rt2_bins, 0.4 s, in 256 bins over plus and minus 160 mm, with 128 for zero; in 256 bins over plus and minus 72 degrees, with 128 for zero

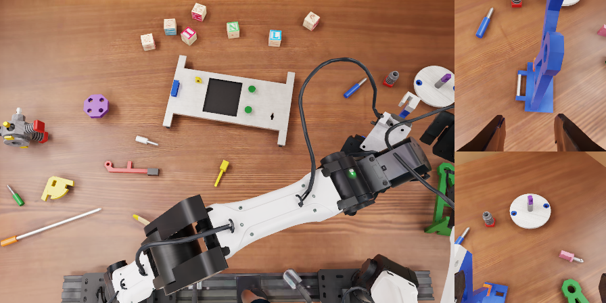R 277 -395 236, 70 -37 -61, -46 -89 0, 95. L 257 -246 168, 54 -44 -72, -56 -82 8, 37. Camera 37 35 886, 30 0 -95, -1 -100 -1

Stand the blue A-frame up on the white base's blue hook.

0 88 76 128 128 128 101 0 124 108 117 132 121 124 155
